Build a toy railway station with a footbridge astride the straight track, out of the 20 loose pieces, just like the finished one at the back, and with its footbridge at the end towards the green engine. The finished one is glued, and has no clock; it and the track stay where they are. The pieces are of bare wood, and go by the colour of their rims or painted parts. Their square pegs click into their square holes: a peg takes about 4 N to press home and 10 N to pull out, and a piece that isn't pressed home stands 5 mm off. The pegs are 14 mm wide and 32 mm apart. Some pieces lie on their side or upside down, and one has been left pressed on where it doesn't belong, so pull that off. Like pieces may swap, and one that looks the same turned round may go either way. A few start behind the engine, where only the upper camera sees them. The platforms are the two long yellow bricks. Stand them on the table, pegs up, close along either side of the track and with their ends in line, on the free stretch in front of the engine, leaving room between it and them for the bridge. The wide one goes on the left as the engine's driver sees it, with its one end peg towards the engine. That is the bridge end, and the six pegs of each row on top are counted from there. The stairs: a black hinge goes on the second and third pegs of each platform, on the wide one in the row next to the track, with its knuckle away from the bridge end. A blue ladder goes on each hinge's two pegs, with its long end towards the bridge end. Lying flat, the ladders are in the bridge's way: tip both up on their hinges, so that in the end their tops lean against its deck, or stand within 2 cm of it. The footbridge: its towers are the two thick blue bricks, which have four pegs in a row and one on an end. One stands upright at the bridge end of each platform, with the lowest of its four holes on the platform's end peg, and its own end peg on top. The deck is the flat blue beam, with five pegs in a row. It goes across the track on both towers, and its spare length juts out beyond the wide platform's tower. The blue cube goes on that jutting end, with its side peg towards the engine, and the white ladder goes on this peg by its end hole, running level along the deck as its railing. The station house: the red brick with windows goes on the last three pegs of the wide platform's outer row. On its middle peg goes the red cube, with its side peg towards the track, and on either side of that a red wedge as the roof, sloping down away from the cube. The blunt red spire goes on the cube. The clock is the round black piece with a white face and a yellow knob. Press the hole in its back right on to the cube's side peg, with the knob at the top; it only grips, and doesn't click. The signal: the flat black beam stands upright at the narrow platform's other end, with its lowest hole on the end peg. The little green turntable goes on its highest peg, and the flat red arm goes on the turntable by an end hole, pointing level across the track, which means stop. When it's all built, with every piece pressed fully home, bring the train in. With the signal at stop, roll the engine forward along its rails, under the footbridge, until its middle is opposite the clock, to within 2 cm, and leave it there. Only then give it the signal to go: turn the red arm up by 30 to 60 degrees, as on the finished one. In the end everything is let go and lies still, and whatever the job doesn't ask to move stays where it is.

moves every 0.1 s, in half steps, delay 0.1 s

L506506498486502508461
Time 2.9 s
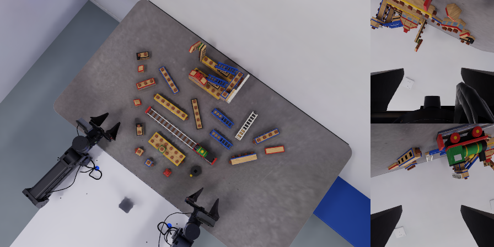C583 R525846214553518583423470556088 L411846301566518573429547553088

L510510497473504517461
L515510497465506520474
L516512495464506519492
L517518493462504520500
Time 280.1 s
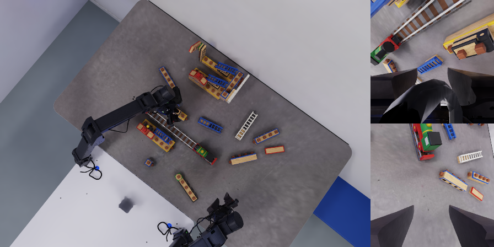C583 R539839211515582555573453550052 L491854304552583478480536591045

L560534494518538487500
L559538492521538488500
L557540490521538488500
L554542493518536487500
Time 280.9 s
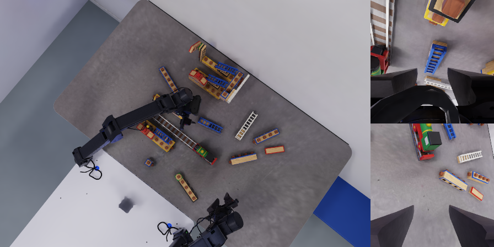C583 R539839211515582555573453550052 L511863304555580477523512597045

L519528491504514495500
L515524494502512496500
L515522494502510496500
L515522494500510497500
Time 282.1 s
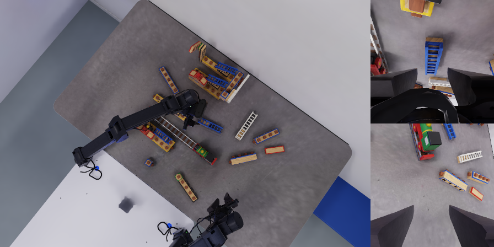C583 R539839211515582555573453550052 L517867303556579476535503594045

L499514496
L498510497
hold
hold
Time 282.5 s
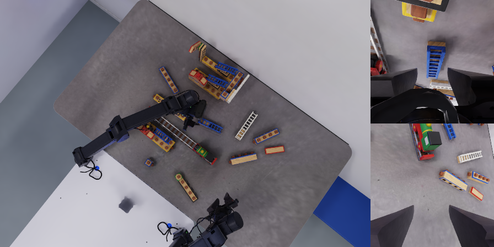C583 R539839211515582555573453550052 L517869302555579475535505593045

L501496502
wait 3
L513514501502506496500
L522528499504508495500
L522540496503510498500
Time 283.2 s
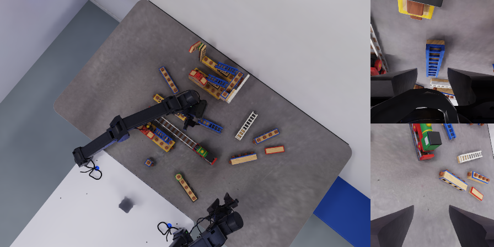C583 R539839211515582555573453550052 L518869302556578474537504593045

L517538493504508499500
L510524493503506500500
L508518494
L506520495
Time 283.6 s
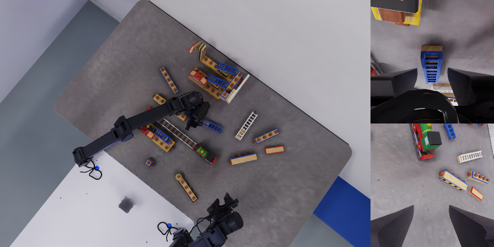C583 R539839211515582555573453550052 L521875302556578473541501591045

L506522495
L508520494
L506520495
L506520495
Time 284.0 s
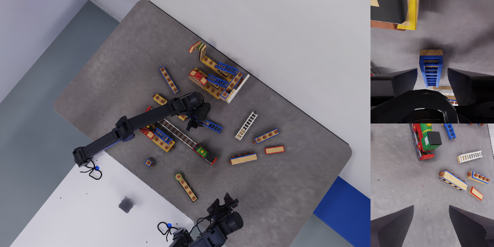C583 R539839211515582555573453550052 L522877301556578473542501591045

L505516496
L503512498500500500460
L502506499500500500460
L500506497500500500469
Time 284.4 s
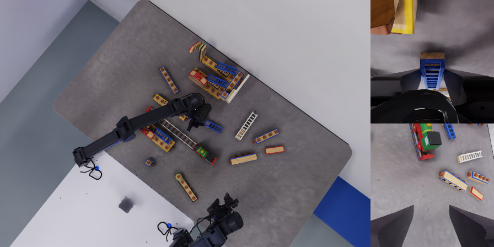C583 R539839211515582555573453550052 L523879301556578473542501591032

L499508498500500503470
L499506498500498503470
L499506498500498503470
L499506498
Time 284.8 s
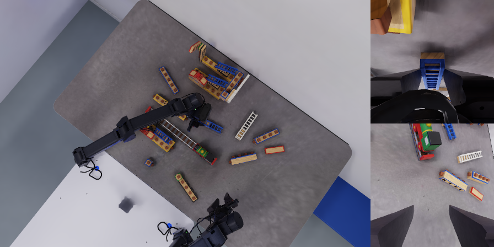C583 R539839211515582555573453550052 L523879301557578473542501591031

L497506500
L497506500
L497504500
L497504500
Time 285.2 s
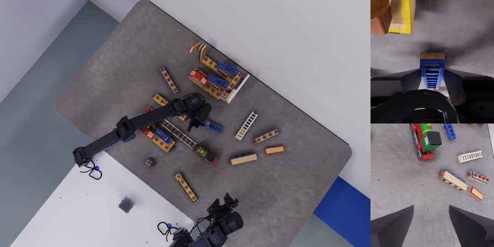C583 R539839211515582555573453550052 L524879301557578473542501591031

L497504500
L499504498
L499504498
L497504500
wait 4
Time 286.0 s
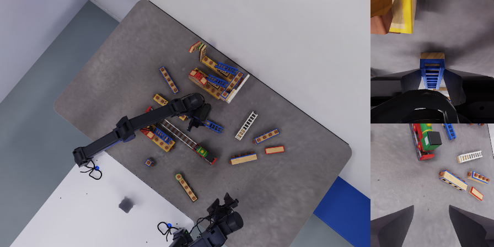C583 R539839211515582555573453550052 L523879301557578473542501591031

L496478501500502500490
L492454503502502499490
L480418507504508492490
L475382516507512485490
L466358527509516479490
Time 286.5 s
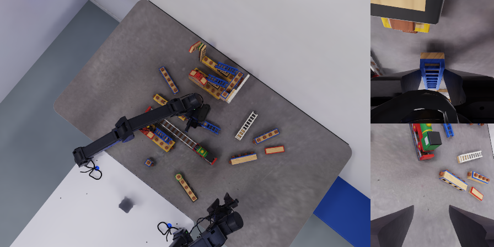C583 R539839211515582555573453550052 L519874300553581473543502590031

L452360530509518479490
L441400528504516485490
L437430526502514489490
L436450524500512493490
